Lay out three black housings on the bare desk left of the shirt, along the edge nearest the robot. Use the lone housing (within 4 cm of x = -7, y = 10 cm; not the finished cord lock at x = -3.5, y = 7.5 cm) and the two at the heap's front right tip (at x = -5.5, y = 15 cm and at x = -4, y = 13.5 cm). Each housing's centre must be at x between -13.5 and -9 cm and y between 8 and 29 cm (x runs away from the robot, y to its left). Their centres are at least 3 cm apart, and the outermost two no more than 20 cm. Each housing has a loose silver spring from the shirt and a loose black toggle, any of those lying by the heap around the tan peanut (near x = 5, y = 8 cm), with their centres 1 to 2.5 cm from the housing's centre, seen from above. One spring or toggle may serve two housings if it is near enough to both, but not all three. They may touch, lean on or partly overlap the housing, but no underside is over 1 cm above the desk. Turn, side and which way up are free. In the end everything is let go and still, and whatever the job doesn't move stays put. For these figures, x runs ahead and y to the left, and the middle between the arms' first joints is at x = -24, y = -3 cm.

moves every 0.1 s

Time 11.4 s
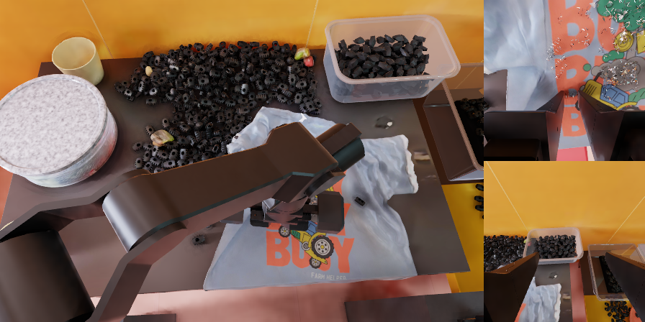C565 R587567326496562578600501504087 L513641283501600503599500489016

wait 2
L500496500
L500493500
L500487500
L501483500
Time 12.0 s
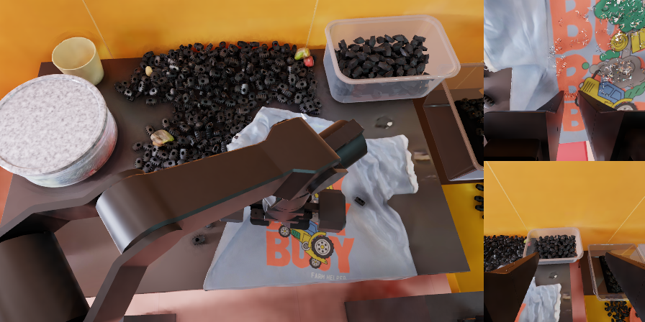C565 R587567326496562578600501504087 L513637283500600503599500489016

L500485500
L500489499
L500494500
L501496500
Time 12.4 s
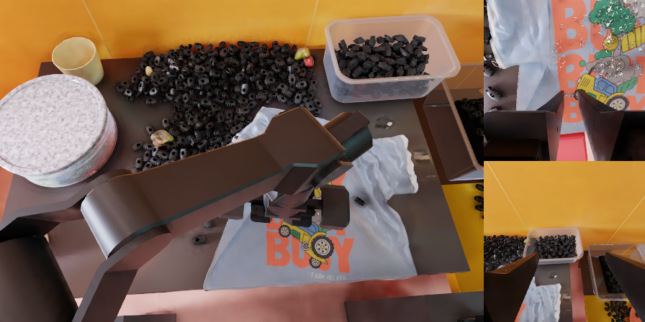C565 R587567326496562578600501504087 L513634283500600503599500489016

hold
hold
hold
L494499498500506500500
L488500495500512500500
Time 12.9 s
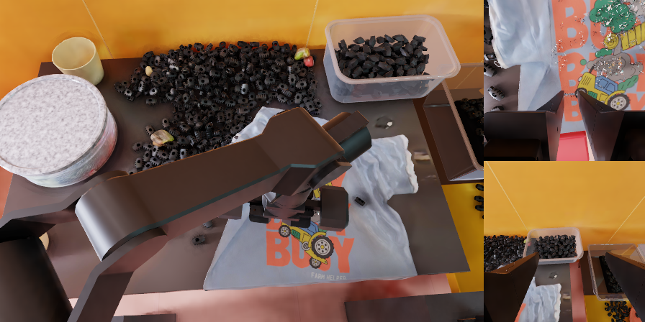C565 R587567326496562578600501504087 L512634283501600503599500484016

L475501489500525500500
L466501485501535500500
L458501482501544501500
L454502480501548501500
